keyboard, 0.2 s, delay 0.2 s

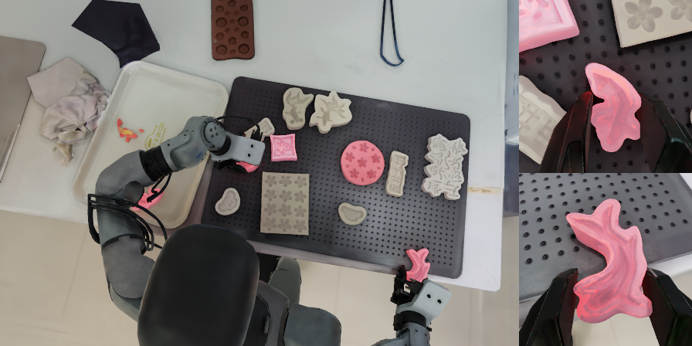R 338 757 -60, 36 59 73, 89 1 -45, 43. L -29 752 188, 47 87 -17, -31 -2 -95, 31. Camera 774, 0 98 22, 100 0 0

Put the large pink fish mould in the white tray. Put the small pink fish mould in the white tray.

R> r12 x19 L> r12 w1 x16
